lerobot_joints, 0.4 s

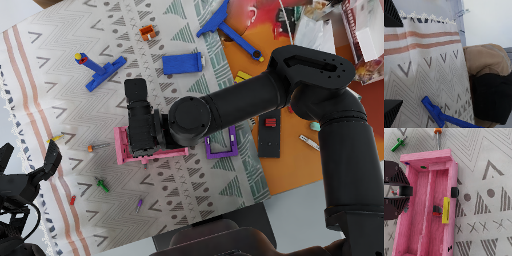R joints -65 -25 85 -119 -165 -13 -78, 247 90 87, -21 27 -94, -19 -95 -23, 18. L joints 30 16 39 -150 13 64 -37, 369 356 122, 78 -18 -60, -23 -97 -2, 108. Camera 271 -55 808, -1 -1 -100, -31 -95 1
{"right_j1.pos": -64.7, "right_j2.pos": -24.5, "right_j3.pos": 85.0, "right_j4.pos": -118.6, "right_j5.pos": -164.8, "right_j6.pos": -13.3, "right_j7.pos": -77.5, "right_grip.pos": 16, "left_j1.pos": 29.8, "left_j2.pos": 15.6, "left_j3.pos": 38.6, "left_j4.pos": -150.2, "left_j5.pos": 13.1, "left_j6.pos": 64.0, "left_j7.pos": -36.8, "left_grip.pos": 100}

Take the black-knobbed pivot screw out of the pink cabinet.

{"right_j1.pos": -69.8, "right_j2.pos": -26.7, "right_j3.pos": 84.2, "right_j4.pos": -107.7, "right_j5.pos": -171.6, "right_j6.pos": 15.5, "right_j7.pos": -79.6, "right_grip.pos": 0, "left_j1.pos": 29.8, "left_j2.pos": 15.6, "left_j3.pos": 38.6, "left_j4.pos": -150.2, "left_j5.pos": 13.1, "left_j6.pos": 64.0, "left_j7.pos": -36.8, "left_grip.pos": 100}
